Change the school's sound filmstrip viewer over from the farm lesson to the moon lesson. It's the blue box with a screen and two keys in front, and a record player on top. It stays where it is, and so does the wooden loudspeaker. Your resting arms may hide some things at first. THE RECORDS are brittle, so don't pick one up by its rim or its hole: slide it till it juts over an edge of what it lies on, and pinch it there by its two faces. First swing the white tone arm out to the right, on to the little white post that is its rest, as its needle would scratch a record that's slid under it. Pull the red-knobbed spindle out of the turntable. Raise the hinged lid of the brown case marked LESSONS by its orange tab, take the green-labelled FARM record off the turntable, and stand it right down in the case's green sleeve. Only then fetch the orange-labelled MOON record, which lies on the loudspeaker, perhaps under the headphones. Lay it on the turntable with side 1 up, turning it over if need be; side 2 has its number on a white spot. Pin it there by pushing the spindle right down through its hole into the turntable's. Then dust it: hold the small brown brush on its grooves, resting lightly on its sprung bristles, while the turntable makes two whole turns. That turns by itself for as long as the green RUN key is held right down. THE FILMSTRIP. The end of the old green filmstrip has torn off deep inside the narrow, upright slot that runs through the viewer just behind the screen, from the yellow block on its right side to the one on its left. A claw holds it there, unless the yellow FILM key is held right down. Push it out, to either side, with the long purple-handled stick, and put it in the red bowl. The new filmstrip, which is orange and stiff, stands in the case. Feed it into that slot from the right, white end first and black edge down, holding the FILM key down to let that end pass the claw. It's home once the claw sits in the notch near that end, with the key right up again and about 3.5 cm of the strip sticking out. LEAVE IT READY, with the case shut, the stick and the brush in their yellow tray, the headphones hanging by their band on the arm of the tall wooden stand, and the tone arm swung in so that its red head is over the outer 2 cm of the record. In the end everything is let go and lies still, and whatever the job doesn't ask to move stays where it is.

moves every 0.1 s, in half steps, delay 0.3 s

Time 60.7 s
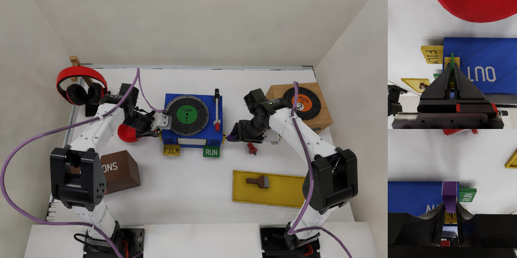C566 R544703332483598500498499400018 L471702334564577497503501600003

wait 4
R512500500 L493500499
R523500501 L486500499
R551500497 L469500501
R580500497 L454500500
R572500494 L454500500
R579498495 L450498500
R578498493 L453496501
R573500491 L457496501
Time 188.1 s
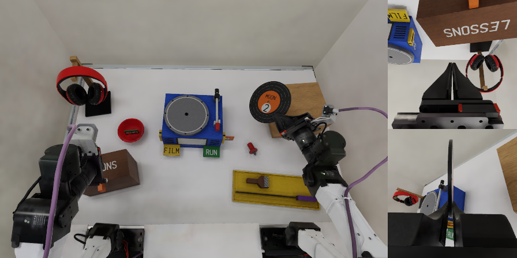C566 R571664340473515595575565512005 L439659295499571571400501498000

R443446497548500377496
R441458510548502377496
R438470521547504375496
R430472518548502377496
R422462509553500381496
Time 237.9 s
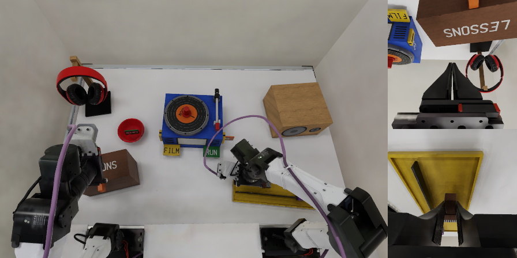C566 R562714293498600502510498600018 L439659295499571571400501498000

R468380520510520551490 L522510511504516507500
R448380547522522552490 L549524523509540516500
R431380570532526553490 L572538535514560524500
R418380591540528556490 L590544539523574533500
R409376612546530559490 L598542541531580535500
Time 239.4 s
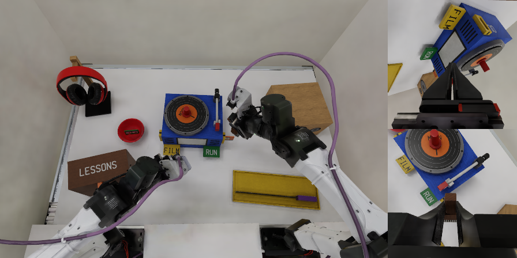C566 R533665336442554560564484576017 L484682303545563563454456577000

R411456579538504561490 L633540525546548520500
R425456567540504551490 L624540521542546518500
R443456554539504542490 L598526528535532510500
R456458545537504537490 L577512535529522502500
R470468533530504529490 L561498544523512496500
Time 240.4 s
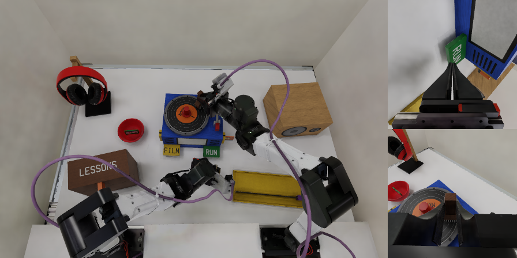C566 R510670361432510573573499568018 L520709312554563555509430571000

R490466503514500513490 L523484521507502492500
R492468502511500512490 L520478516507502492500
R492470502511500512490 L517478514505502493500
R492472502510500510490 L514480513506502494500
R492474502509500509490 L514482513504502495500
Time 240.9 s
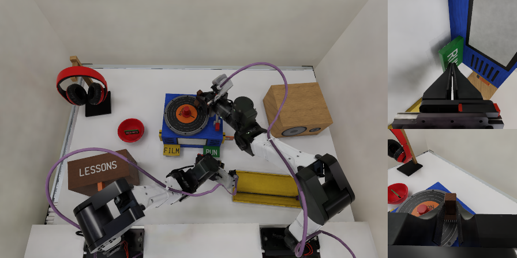C566 R509670362432507573573499568018 L523711317555561557508429570000

R495478503508500507490 L514482513504502495500
R497484504506500506490 L513484511503500494500
R499490503 L507492505
R501496502
hold
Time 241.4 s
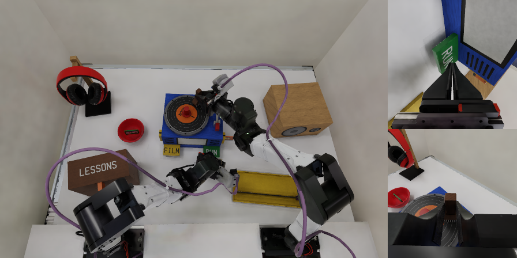C566 R508668362432502573573499568018 L525709319556559558507427568000

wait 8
R500504500 L499504498
R500508500 L497506499
R500512500 L499510498
R500518500 L499514498
R500522500 L497514499
R498518501 L497514499
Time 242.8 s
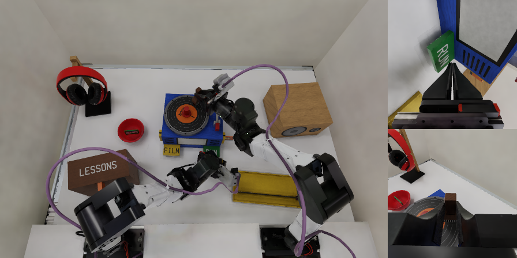C566 R508667362432499573573499568018 L526709319557558558506426567000

R499512503 L496510497
R499504503 L496508497
L494508497
R498494501 L494508497
R498494501 L494508497
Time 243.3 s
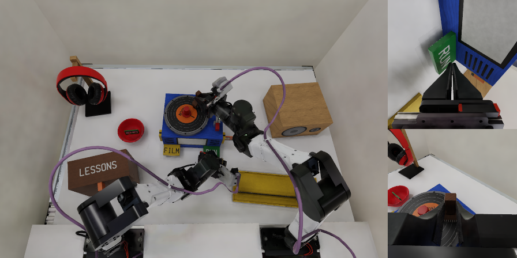C566 R508672362432502573573500568018 L526710320557557558505426567000

R499494503 L493508495
R499494503 L494508497
R499494503 L496506497
R498494501
R500494500
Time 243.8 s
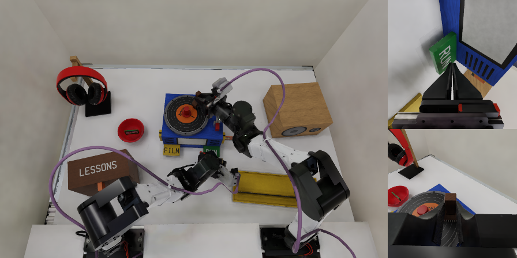C566 R508672362432501573573500568018 L526710319557558558506426567000

R500496500
hold
hold
hold
hold
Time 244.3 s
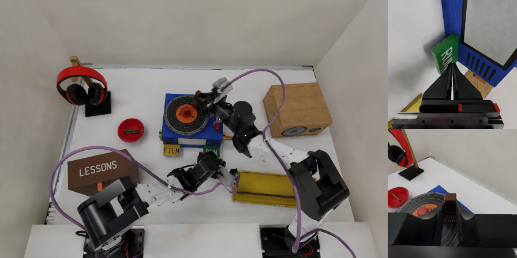C566 R508671362432500573573499568018 L525711319557558558506426568000

hold
R500502500
R500504500
R500506500
R500506500
R500506500
R501504502
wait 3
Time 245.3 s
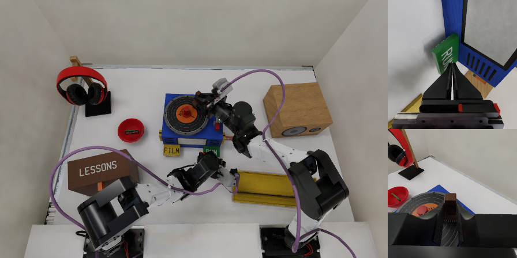C566 R508672362432500573573500568018 L525711319557558558506427568000

hold
R500504500
R500506500
R500508500
R500508500
R499510498
R499510498
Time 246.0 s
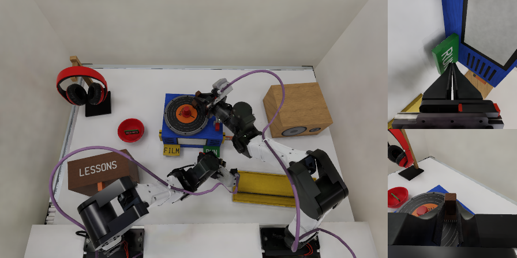C566 R508672362432499573573499568018 L525711319557558558506427568000

R499510498
R502510499
R500510500
R502510499
R499510498
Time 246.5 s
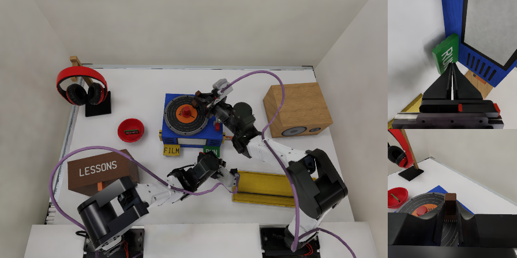C566 R508672362432498573573499568018 L525711319557558558506427568000

R500508500
R500506500
R502506499
R500504500
R499504498
R500504500
R500504500
R500504500
R500504500
R499504498
R500504500
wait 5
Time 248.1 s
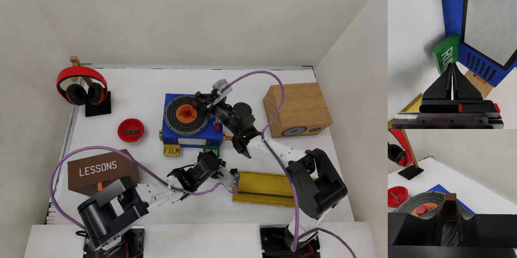C566 R508673362432499573573499568018 L525711319557558558506427568000

L500502500
L500506500
L500514500
L500518500
L500516500
L500514500
L497518499
L496524497
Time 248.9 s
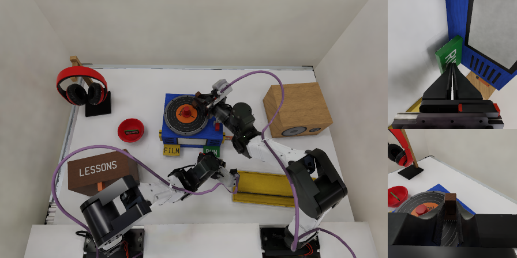C566 R508673362432500573573500568018 L526713319557559558506427568000

L493528495
L490530494
L488530491497500506500
L485530490495500507500
L484530488494500510500
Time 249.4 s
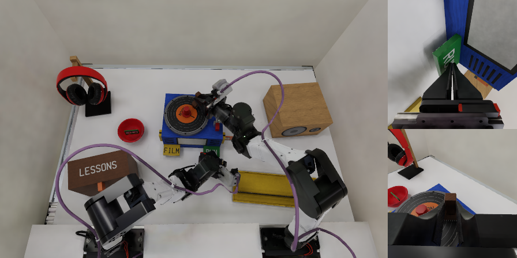C566 R508673362432500573573500568018 L527713320559555559503425566000

L484530488494502510500
L484530488494500510500
L484530488494500510500
L484530488494500510500
L485528490494502510500
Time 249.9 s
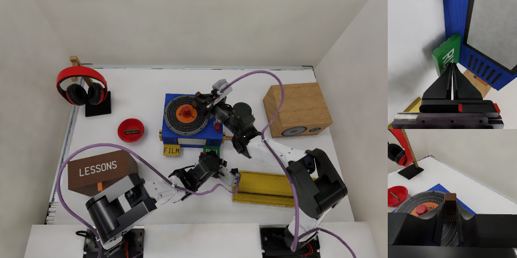C566 R508673362432500573573500568018 L527713321559554560502425566000

L489520492495502507500
L493512495497500506500
L493512495497500506500
L493512495496500505500
L494510497
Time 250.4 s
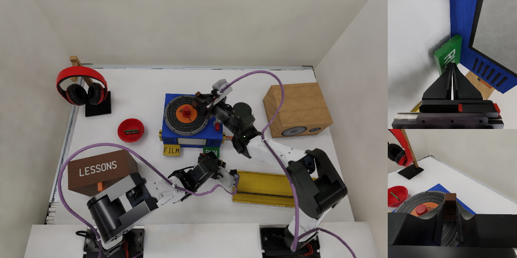C566 R508673362432500573573500568018 L526715320558555559504425566000

L494510497
L494510497
L494510497
L494510497
L495508496
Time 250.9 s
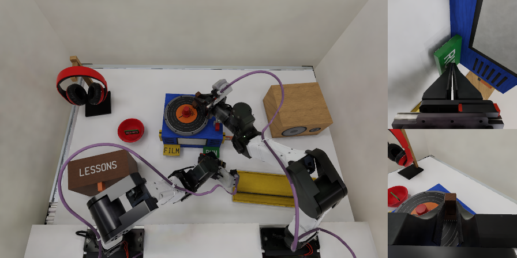C566 R508673362432500573573500568018 L526715320558555559504425566000

L495508496
L495508496
L495508496
L495508496
L495508496
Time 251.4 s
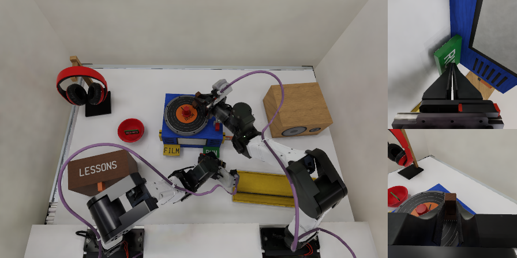C566 R508673362432500573573500568018 L526715320558555559504425566000

L495508496
L495508496
L495508496
L495508496
L495508496
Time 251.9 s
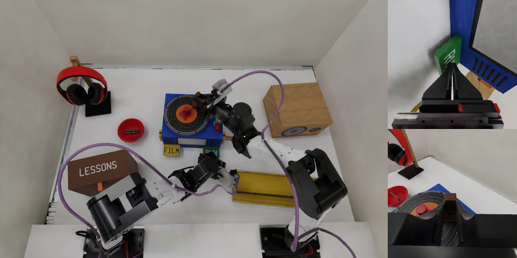C566 R508673362432500573573500568018 L526715320558555559504425566000

L495508496
L495508496
L495508496
L495508496
L495508496
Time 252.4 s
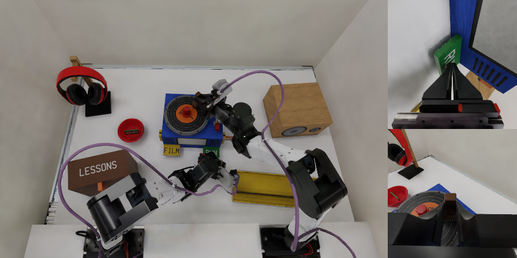C566 R508673362432500573573500568018 L526715320558555559504425566000

L495508496
L495508496
L495508496
L495508496
L495508496
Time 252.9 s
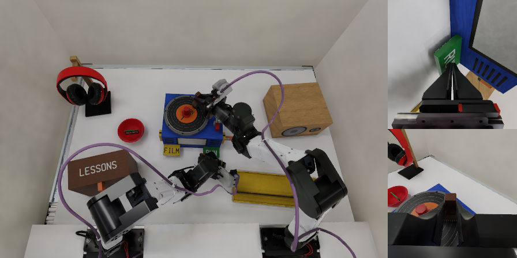C566 R508673362432500573573500568018 L526715320558555559504425566000

L495508496
L495508496
L495508496
L495508496
L495508496
L495508496
L495508496
L495508496
L495508496
L495508496
L495508496
L495508496
L495508496
L495508496
L495508496
L495508496
L495508496
L495508496
L495508496
L495508496
L495508496
L495508496
L495508496
L495508496
L495508496
L495508496
L495508496
L495508496
L495508496
L495508496
L495508496
L495508496
L495508496
L495508496
L495508496
L495508496
L495508496
L495508496
L495508496
L495508496
L495508496
L495508496
L495508496
L495508496
L495508496
L495508496
L495508496
L495502496
L495494496
L493476492
L492460490
L485442476
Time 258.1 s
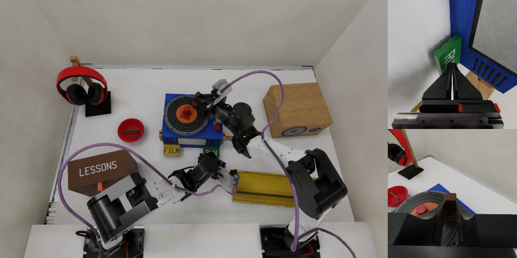C566 R508673362432500573573500568018 L526715320558556559504425566000

L483426466
L474410453502496487514
L468396447503492480507
R500494500 L461368462497476463520
R500490500 L458336482494462444512
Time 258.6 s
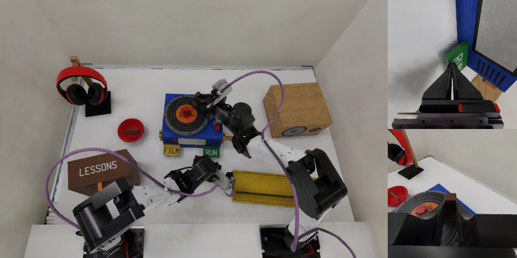C566 R508673362432500573573500568018 L519714314552565555511431571000

R502476499 L444324494488444429532
R503464496 L428332494479436425522
R510452490495500496490 L412354485472430424536
R518440479493498492490 L407370472469430423523
R529424466491496489490 L415382458469434423534
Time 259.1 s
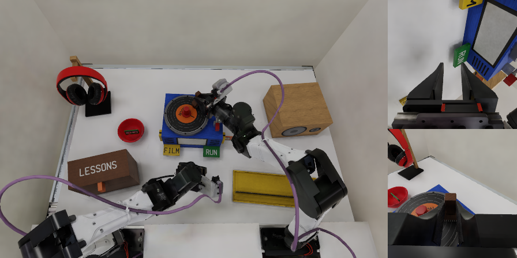C566 R507673362432499573573499568018 L504699303550568554492441581033

R538414456490494487490 L423388451472436424520
R551410447488494479490 L447404463482448435521
R562416438487494473490 L471414477491460443508
R577436421484492459490 L503418501504476457506
R588460403482490446490 L522420520514486463500
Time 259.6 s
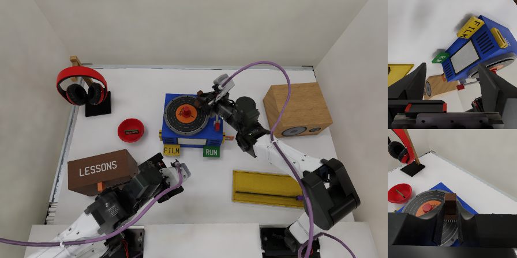C566 R510666359432508572573500569018 L480686293544567559442472576081

R599498386477486437490 L534414532523494467500
R608528374473484430490 L540406539529496466500
R611560365466480430490 L542404543532498466500
R610578361461476430490 L541402546533498468500
R608590360459474434490 L540406544533500468500
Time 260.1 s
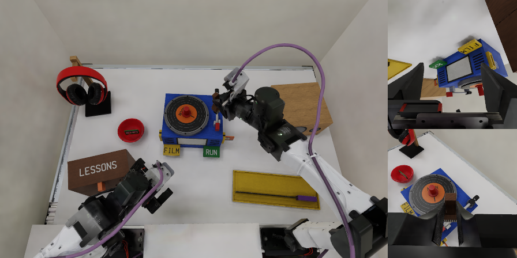C566 R523654346434530569569487571018 L473687286541572556430486570087

R604594358458470436490 L536424540528500473500
R599596356455468443490 L530446534522500478500
R598602354451466445490 L526462527516500484500
R597612353446466448490 L522470522514500488500
R596618348442466450490 L519476517511500491500
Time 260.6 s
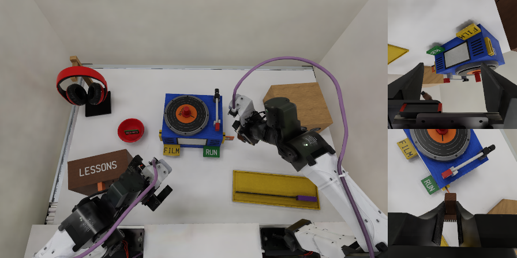C566 R541667325446567552553479582018 L476679288546564561428487568087

R585616364447466449490 L514484513508500493500
R574610379452468451490 L508490507505500497500
R557604409465470449490 L504496503
R544608430471472448490
R533608445477472446490
